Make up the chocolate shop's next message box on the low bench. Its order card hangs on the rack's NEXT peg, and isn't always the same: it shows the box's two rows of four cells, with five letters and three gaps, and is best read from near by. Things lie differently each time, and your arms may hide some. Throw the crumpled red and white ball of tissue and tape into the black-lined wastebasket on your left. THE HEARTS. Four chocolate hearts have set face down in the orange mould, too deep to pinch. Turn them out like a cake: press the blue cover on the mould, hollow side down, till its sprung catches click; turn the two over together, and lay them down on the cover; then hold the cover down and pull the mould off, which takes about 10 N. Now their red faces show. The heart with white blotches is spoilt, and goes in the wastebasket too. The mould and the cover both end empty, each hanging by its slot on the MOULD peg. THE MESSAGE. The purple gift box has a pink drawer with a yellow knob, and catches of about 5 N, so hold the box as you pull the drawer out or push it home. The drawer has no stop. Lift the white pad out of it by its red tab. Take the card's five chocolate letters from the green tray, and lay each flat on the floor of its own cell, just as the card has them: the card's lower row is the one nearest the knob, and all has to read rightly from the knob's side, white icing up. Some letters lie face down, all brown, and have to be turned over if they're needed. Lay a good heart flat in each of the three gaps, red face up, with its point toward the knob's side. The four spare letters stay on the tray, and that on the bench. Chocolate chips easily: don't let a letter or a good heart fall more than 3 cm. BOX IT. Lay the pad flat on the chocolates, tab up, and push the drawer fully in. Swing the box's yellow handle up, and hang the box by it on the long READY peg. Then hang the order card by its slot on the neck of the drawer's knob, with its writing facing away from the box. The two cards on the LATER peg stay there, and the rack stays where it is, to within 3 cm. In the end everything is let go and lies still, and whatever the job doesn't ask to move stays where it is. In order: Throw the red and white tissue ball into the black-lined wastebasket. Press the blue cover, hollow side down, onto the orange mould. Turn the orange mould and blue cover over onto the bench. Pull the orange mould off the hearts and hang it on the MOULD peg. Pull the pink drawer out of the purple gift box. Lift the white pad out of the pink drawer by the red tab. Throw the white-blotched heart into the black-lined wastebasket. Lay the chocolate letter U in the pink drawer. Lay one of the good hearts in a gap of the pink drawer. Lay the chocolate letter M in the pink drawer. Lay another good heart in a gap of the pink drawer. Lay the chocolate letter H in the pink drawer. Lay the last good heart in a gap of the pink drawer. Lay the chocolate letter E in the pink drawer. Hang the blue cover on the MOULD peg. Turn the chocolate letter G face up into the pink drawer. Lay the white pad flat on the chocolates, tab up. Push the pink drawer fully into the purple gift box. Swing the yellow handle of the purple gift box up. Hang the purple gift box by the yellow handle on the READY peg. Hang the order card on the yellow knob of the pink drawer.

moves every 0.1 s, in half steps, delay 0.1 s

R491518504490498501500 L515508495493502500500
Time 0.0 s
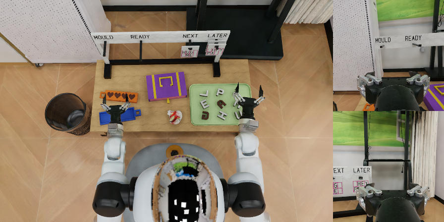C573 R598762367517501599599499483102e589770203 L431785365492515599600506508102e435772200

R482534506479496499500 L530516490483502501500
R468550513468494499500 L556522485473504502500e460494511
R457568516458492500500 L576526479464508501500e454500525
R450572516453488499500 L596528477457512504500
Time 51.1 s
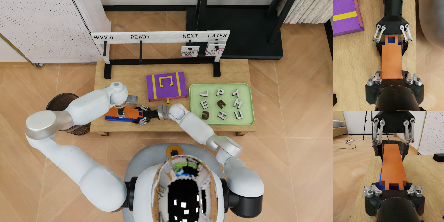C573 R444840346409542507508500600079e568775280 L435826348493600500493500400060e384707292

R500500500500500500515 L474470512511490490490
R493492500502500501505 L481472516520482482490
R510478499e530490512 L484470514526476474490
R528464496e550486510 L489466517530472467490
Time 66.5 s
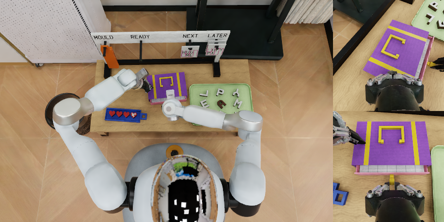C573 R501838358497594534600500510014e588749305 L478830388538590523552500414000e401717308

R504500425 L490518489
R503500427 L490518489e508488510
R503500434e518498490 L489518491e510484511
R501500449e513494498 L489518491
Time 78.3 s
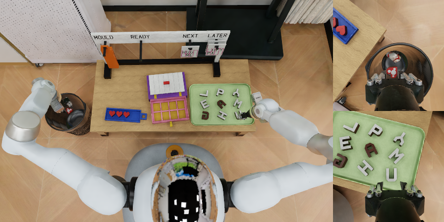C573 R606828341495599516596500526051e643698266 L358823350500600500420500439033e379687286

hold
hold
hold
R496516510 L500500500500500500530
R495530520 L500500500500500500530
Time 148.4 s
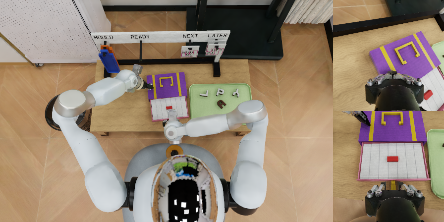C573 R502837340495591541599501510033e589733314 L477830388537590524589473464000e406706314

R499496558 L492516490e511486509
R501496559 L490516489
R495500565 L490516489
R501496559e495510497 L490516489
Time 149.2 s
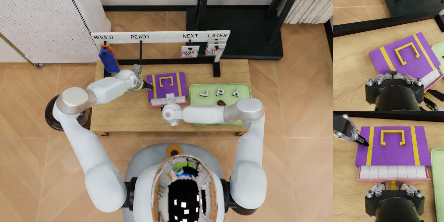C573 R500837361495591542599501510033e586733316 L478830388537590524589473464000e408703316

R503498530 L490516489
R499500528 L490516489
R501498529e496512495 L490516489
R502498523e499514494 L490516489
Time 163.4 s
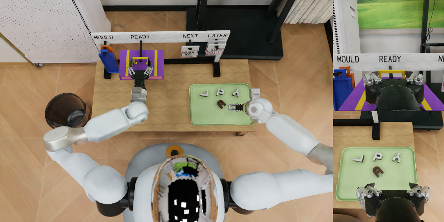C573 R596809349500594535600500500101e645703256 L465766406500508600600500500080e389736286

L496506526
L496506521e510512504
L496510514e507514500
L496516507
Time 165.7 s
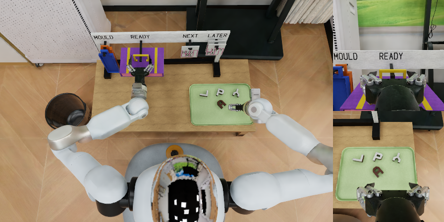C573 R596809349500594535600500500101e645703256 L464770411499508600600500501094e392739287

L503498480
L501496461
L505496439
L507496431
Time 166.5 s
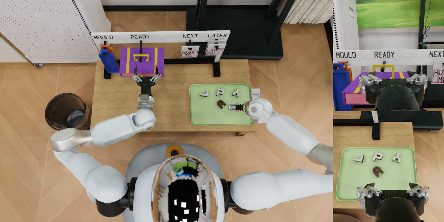C573 R596809349500594535600500500101e645703256 L475770397499508600600500501095e395743286

L610518504
L609514506
L611516507
L611516510497500501500e606554511
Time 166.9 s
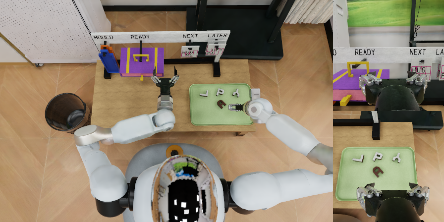C573 R596809349500594535600500500101e645703256 L498773397500509600600500501095e414755292

L605526525497500501505e611552503
L596542535497498498505
L576548549499498502505
L567546555
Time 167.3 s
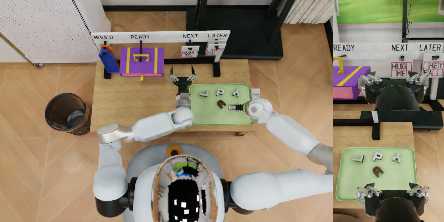C573 R596809349500594535600500500101e645703256 L520779402500510599600499500099e435763295

L543540548
L534530537
L516516519
L503504507
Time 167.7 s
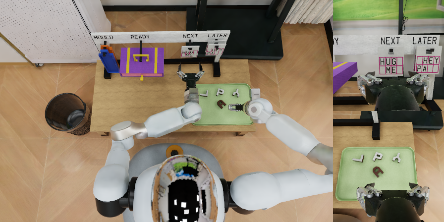C573 R596809349500594535600500500101e645703256 L529786410500510599600500500101e448763298

hold
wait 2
L498500522
L495500542500498500500
L492500551
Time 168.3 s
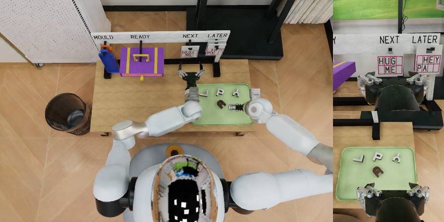C573 R596809349500594535600500500101e645703256 L529787413500510599600500500101e449763299

L496500549
L495502539
L496502533
L498500518500498500481
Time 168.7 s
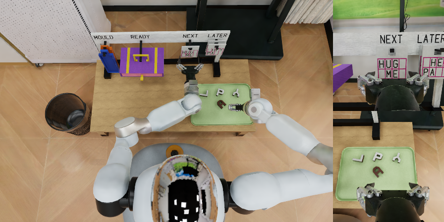C573 R596809349500594535600500500101e645703256 L529787422499510599600500501101e453760302

L499500506500498500481e502486513
L502500501500500500486e496486514
L502498501500502500491
L497492498500500500491
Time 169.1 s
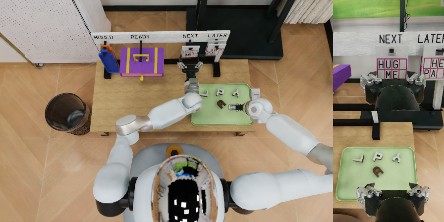C573 R596809349500594535600500500101e645703256 L529787423499510599600500501091e453758304

L500484496500500500491
L503486483
L501490475
L502498466
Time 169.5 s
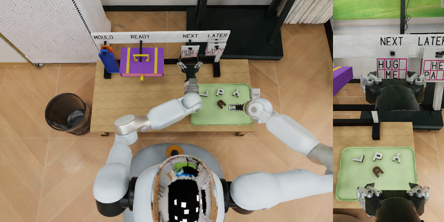C573 R596809349500594535600500500101e645703256 L528785422498510599600500502091e452758304

L505502461
L501504449e476504493
L494504437e468508487
L488508413
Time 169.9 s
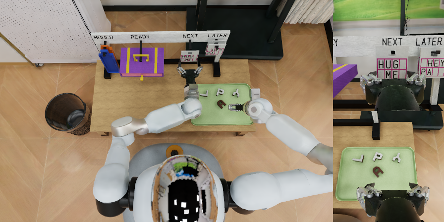C573 R596809349500594535600500500101e645703256 L527785413498510599600500502091e447760302

L487510391
L482514381
L476514382e447544425
L450524399e432544411
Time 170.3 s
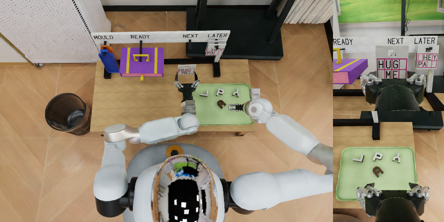C573 R596809349500594535600500500101e645703256 L522786393498509600600501502091e437765294

L426538410
L404538443
L399538461498504499490e407498426
L392540480e410494421
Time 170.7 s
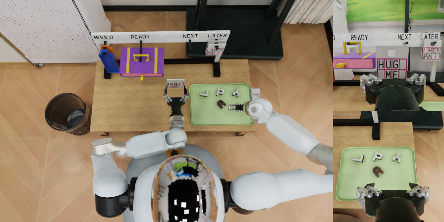C573 R596809349500594535600500500101e645703256 L507792378499509600600500501091e421769279

L385548488
L387540496
L387542496
L394540496e438468455
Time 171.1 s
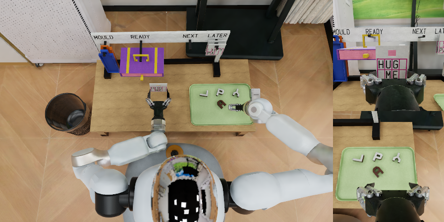C573 R596809349500594535600500500101e645703256 L484800376500510600600500500091e405765267

L402540496e447472456
L422532497
L441524497
L473512498
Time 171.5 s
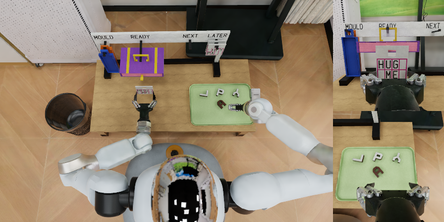C573 R596809349500594535600500500101e645703256 L466807376500510600600500500091e395759261

L489508498
hold
hold
hold
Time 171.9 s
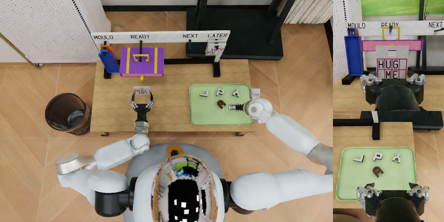C573 R596809349500594535600500500101e645703256 L464808375500510599600500500091e394758260

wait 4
L501486517500502500490
L502474534501502498490
L501468540
L502476534
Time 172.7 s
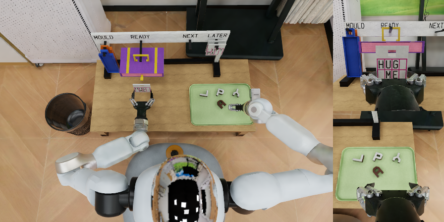C573 R596809349500594535600500500101e645703256 L464805379501510599600500499091e394757262

L504488528
L501496529
L499500528
L499498528
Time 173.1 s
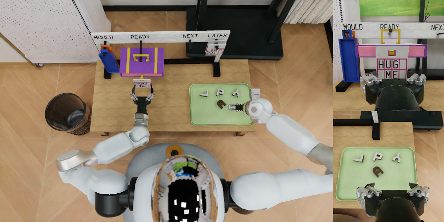C573 R596809349500594535600500500101e645703256 L464803385501510599600499499091e395757265

L500498519
L499498516
L499502516
L498500518
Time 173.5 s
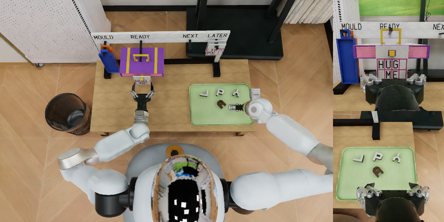C573 R596809349500594535600500500101e645703256 L464803389501510599600499499091e396758267

L499500513
L499504509
L501510506
L501512503e505510491
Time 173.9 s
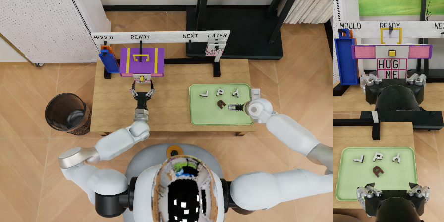C573 R596809349500594535600500500101e645703256 L464804391501510600600499499091e397758267

L500506500e504508490
L498504499
hold
hold
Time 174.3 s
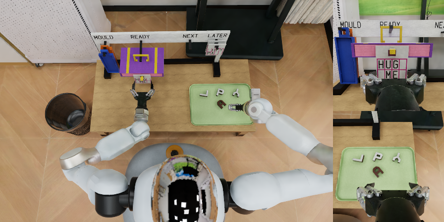C573 R596809349500594535600500500101e645703256 L464805392501510600600499499091e397759267

hold
L501502498498502499514
L501502498498502499511
L498498499500500500509
L500498500
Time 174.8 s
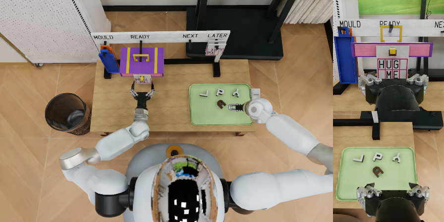C573 R596809349500594535600500500101e645703256 L464805392501510599600499499099e397759266

L500498488
L501498475
L499498467
L501498463
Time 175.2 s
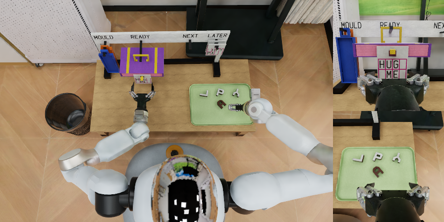C573 R596809349500594535600500500101e645703256 L464805389501510599600499499101e396759265

L501496461
L503498462
L502498466
L501498472
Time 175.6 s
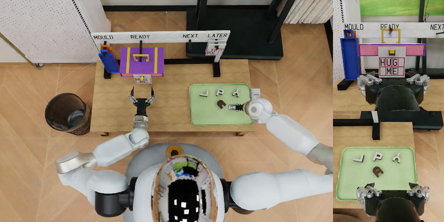C573 R596809349500594535600500500101e645703256 L464804381501510599600499499101e394758262

L499498483
L499500486
L499498486
L501500484
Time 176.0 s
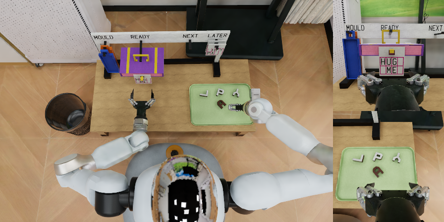C573 R596809349500594535600500500101e645703256 L464804378501510599600499499101e393757260

L501498484e498502485
L501498484e499502483
L498500487
L499500494
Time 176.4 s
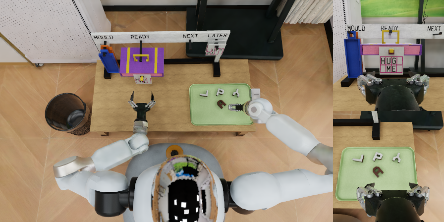C573 R596809349500594535600500500101e645703256 L464803375501510599600499499101e392757258

hold
hold
hold
hold
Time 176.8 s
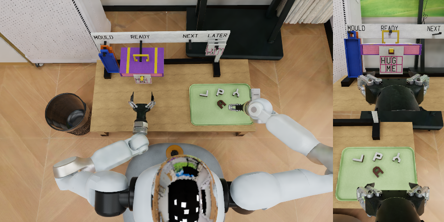C573 R596809349500594535600500500101e645703256 L464804374502510599600499499101e392757257

hold
hold
hold
hold
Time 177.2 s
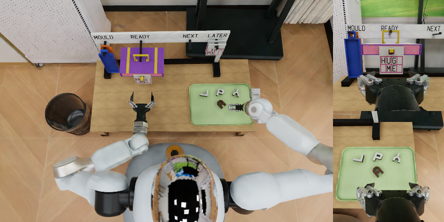C573 R596809349500594535600500500101e645703256 L464803374502510599600499499101e392757257

hold
hold
hold
hold
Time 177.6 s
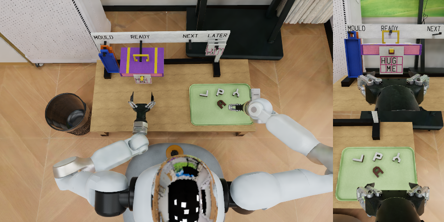C573 R596809349500594535600500500101e645703256 L464803374502510599600499499101e392757257

done
